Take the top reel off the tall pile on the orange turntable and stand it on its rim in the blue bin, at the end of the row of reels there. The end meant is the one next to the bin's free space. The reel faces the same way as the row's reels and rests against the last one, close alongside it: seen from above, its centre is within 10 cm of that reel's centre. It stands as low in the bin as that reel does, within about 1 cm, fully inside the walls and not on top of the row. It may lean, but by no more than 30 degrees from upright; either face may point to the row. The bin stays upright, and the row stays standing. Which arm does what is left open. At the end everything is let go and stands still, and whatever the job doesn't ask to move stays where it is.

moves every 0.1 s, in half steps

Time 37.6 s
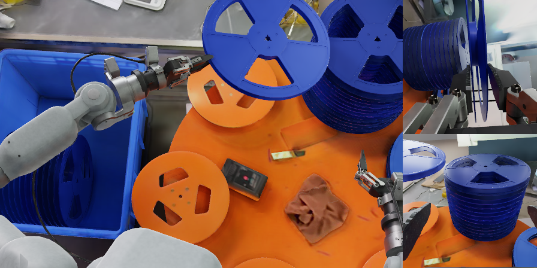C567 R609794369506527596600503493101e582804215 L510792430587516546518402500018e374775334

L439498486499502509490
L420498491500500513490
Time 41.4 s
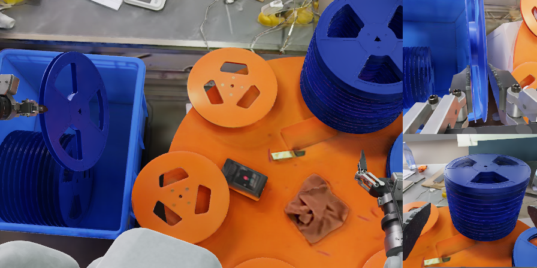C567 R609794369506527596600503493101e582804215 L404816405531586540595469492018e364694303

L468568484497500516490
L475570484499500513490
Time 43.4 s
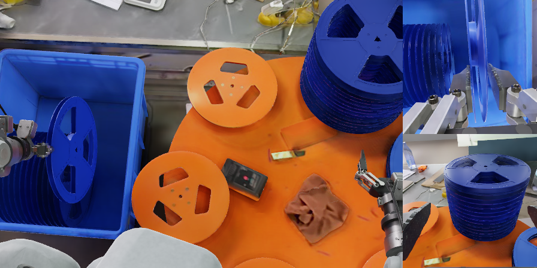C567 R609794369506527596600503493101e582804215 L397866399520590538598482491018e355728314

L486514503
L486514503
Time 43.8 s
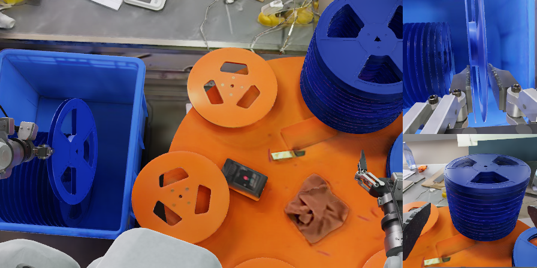C567 R609794369506527596600503493101e582804215 L397869398520590538598482491018e355731314

L488504502
L486500503
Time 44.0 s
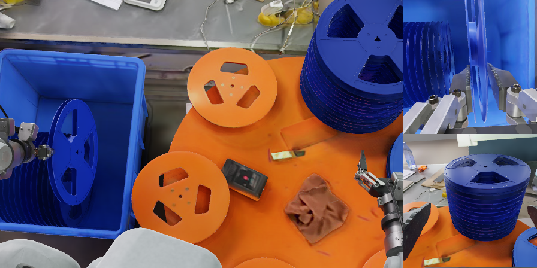C567 R609794369506527596600503493101e582804215 L397869398520590538598482491018e355731314

L486500503
L491500503
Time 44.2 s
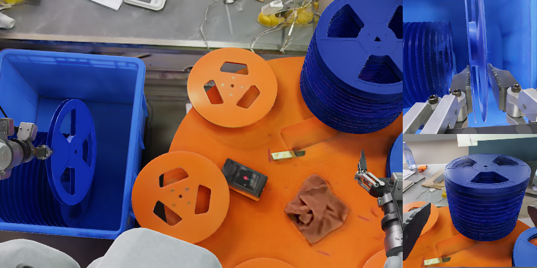C567 R609794369506527596600503493101e582804215 L395869398519590538598483491018e355731314

L494500502
hold
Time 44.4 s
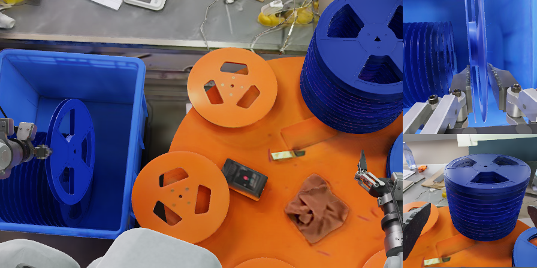C567 R609794369506527596600503493101e582804215 L395869399519590538598483491018e355731314

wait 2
L500530500498500501490
L500560500496500501490
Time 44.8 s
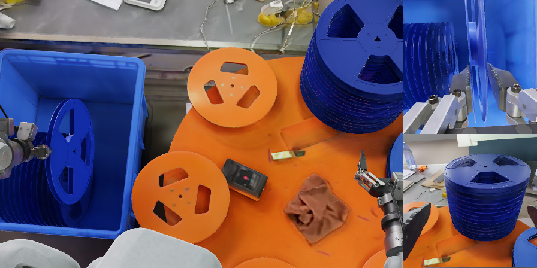C567 R609794369506527596600503493101e582804215 L395873399518591538598484491018e354735314

L503570497
L503568501496500500490
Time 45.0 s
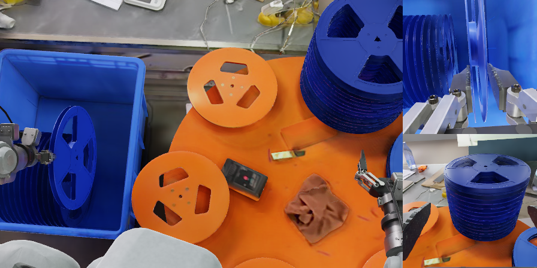C567 R609794369506527596600503493101e582804215 L395880398518592536598484491018e354743313

L502568506
L504566505496498500490
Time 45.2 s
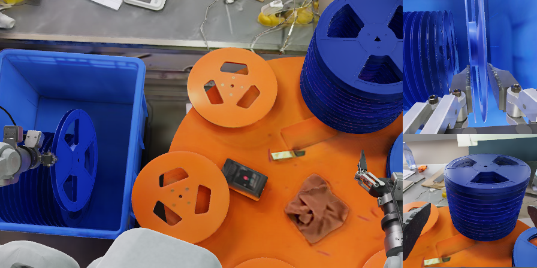C567 R609794369506527596600503493101e582804215 L395887398518592535598484491018e355751313

L503568501
L501572504496500500490
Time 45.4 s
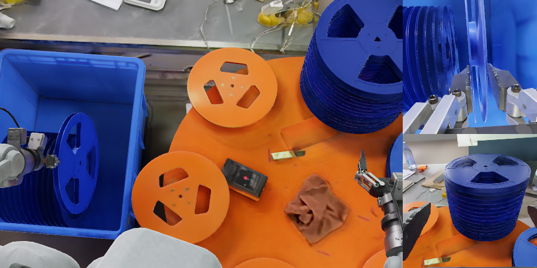C567 R609794369506527596600503493101e582804215 L395894399518592534598484491018e356758313

L500570500
L502570499496498500490
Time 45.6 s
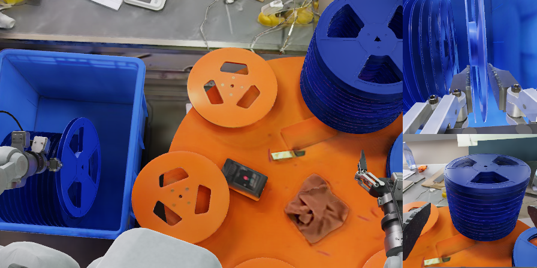C567 R609794369506527596600503493101e582804215 L395901399518593532598484491018e358765313

L500572500
L502564499496500501490
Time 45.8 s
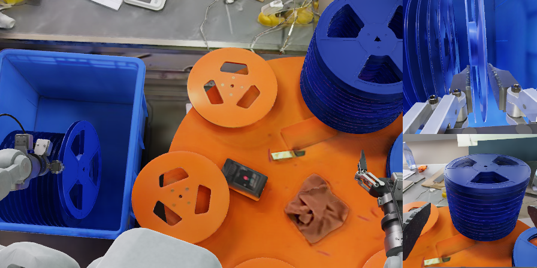C567 R609794369506527596600503493101e582804215 L395908399518593531598484492018e361771313

L499566498
L500566500
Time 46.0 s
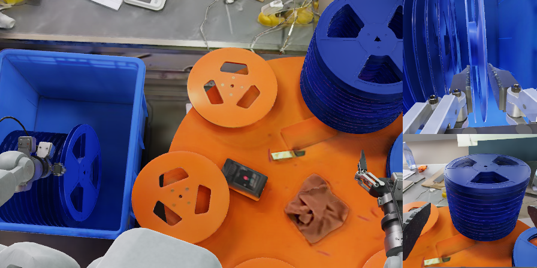C567 R609794369506527596600503493101e582804215 L395914399517594531598485491018e363776314

L501556497
L499548496e523528517
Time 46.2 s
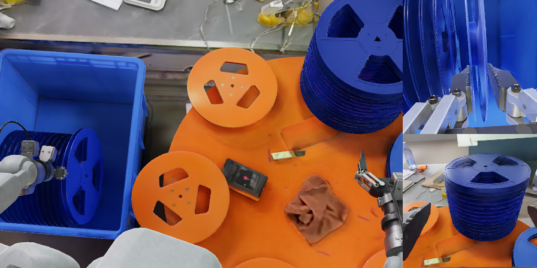C567 R609794369506527596600503493101e582804215 L395919398517594531598485492018e366780314

L499540503e521524518
L500536500
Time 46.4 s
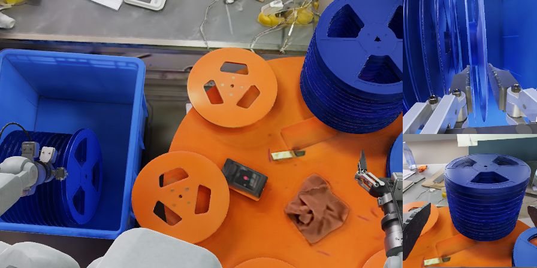C567 R609794369506527596600503493101e582804215 L395923399517594531599485492018e368782316

L501530497
L499524498
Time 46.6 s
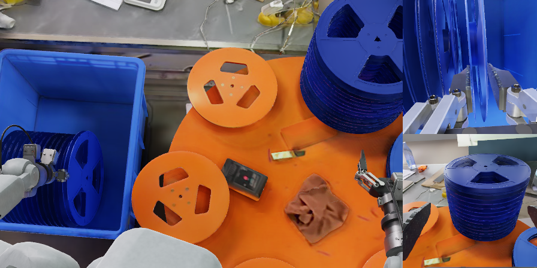C567 R609794369506527596600503493101e582804215 L395926399517594531599485492018e369784316

L502516499
L504512500
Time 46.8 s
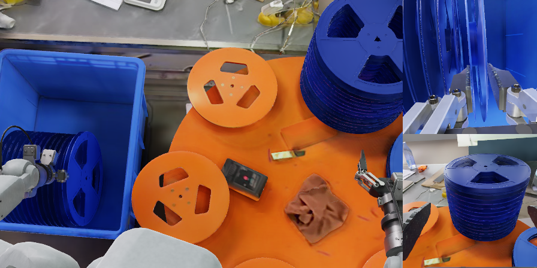C567 R609794369506527596600503493101e582804215 L394927399517594531599485492018e370786316

L506514500
L506516498
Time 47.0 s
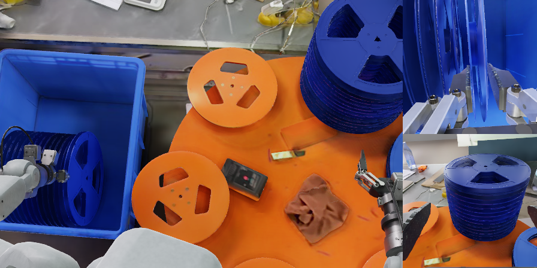C567 R609794369506527596600503493101e582804215 L394928399517594531599485492018e371787317

L504514499
L504512499
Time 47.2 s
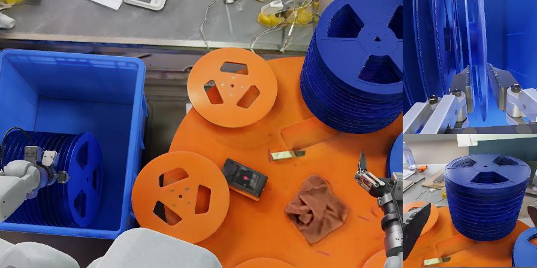C567 R609794369506527596600503493101e582804215 L394930399517594531599485492018e372787317

L506510500
L506506498
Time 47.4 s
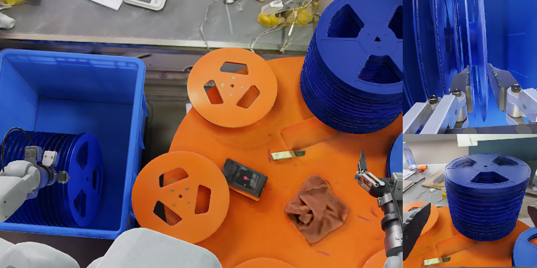C567 R609794369506527596600503493101e582804215 L394930399517594531599485492018e372788317

L506504498
L506502500
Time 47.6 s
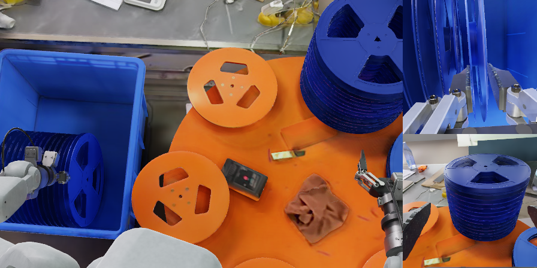C567 R609794369506527596600503493101e582804215 L394931399517594531599485492018e372788317

L506502500
L508502499
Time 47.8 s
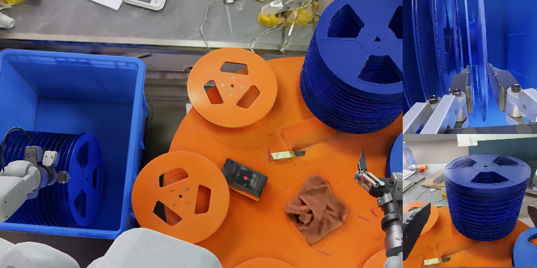C567 R609794369506527596600503493101e582804215 L394931399517594531599485492018e372788317

L506502498
hold
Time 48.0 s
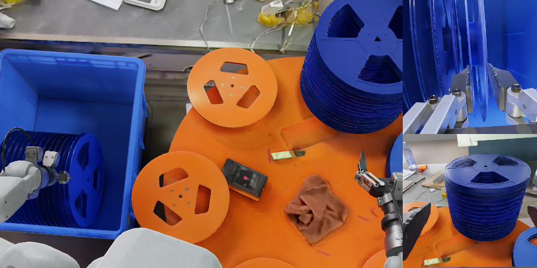C567 R609794369506527596600503493101e582804215 L395931399517594531599485492018e372788317

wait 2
L502500499497500499514
L500500500497500499507
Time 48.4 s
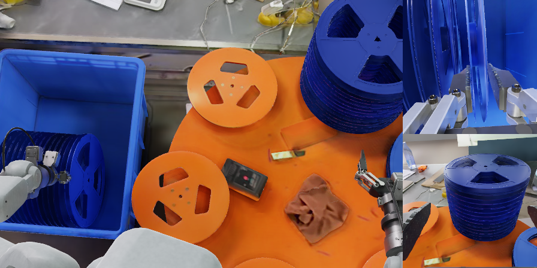C567 R609794369506527596600503493101e582804215 L395931399518594530598484492022e373788317

L498500501500500500505
L498502494
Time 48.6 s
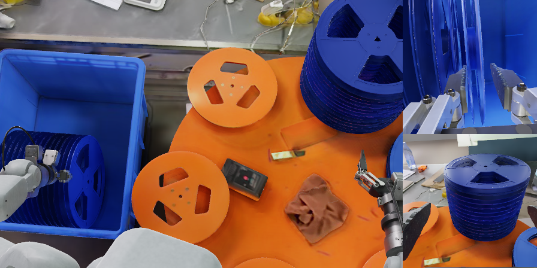C567 R609794369506527596600503493101e582804215 L395930399518594531598484492025e373788318

L500502496
hold
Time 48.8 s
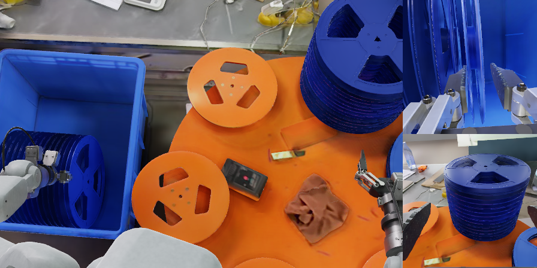C567 R609794369506527596600503493101e582804215 L395931399518594530598484492025e373788317

L499492496
L498484494
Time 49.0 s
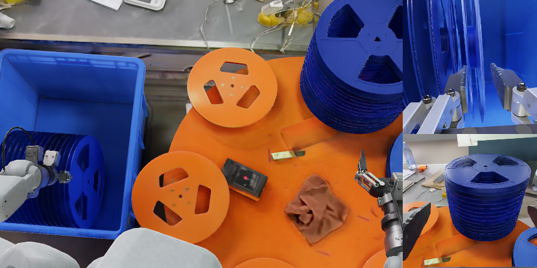C567 R609794369506527596600503493101e582804215 L395930399517594530598484492025e372787317

L495458487
L496438482
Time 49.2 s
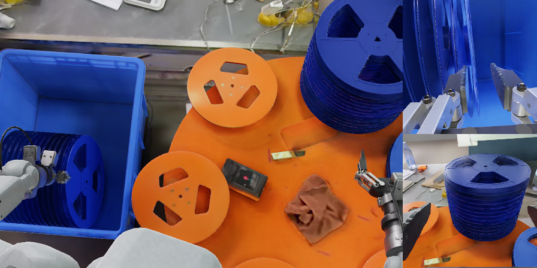C567 R609794369506527596600503493101e582804215 L394925397517594530599485492025e368783316

L491412476500500500520
L493396469499502498520
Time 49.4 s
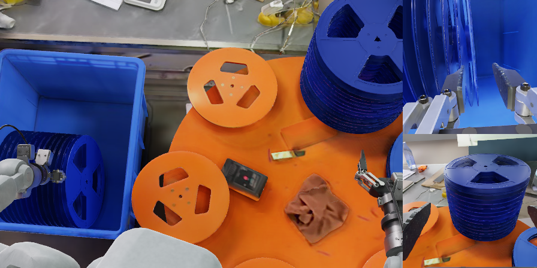C567 R609794369506527596600503493101e582804215 L392916395517594530599485493035e363774314

L491388465499502498530
L491388465500502500520
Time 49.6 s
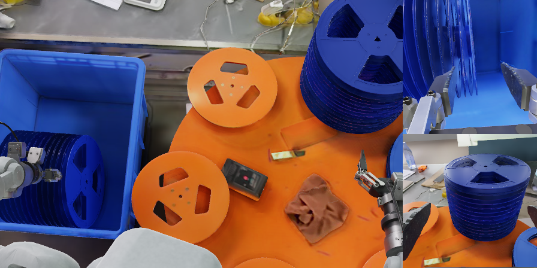C567 R609794369506527596600503493101e582804215 L390905392517594530599485493052e358762313

L494400466500502500512
L493408469
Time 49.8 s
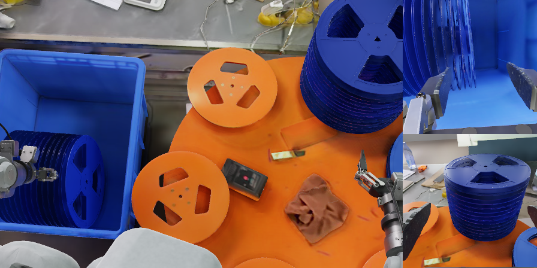C567 R609794369506527596600503493101e582804215 L389895389517594530599485493059e355751313

L499448479
L503484490
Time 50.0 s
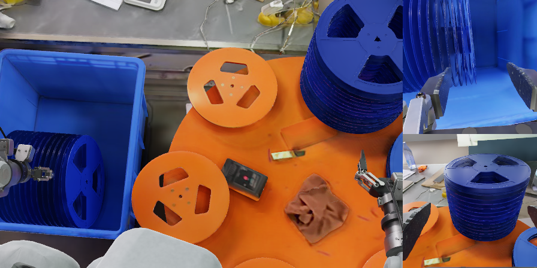C567 R609794369506527596600503493101e582804215 L388890388516594530599485492059e354745313

L508502493
hold
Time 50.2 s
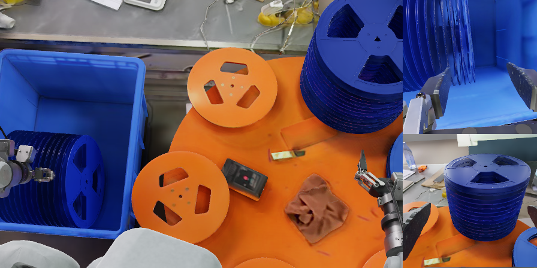C567 R609794369506527596600503493101e582804215 L389890387517594530599485492059e354745313

hold
hold
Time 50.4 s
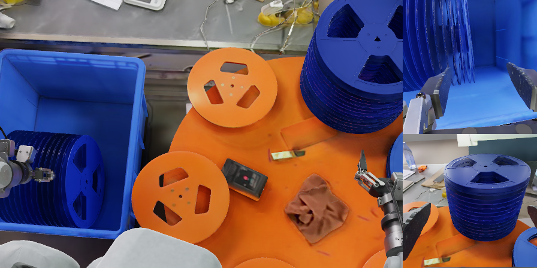C567 R609794369506527596600503493101e582804215 L389890387517594530599485492059e354745313

hold
hold
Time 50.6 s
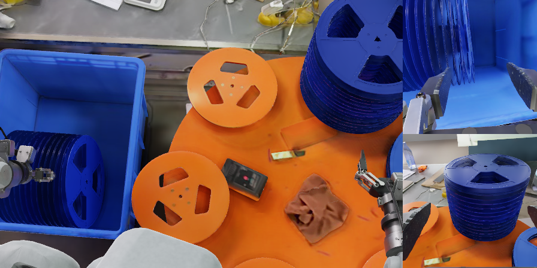C567 R609794369506527596600503493101e582804215 L389890387517594530599485492059e354745313

hold
hold
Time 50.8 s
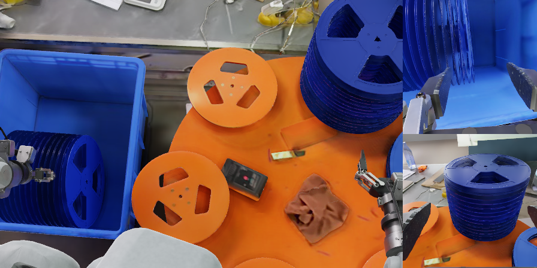C567 R609794369506527596600503493101e582804215 L389890387517594530599485492059e354745313

hold
hold
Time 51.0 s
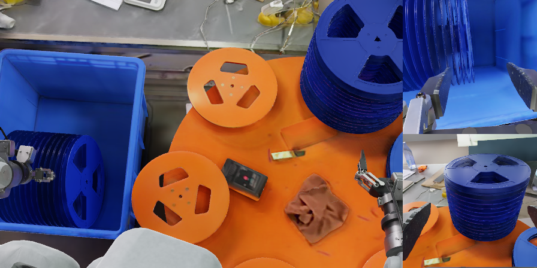C567 R609794369506527596600503493101e582804215 L389890387517594530599485492059e354745313

hold
hold
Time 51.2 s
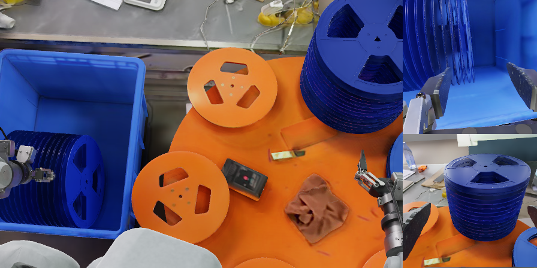C567 R609794369506527596600503493101e582804215 L389890387517594530599485492059e354745313

done
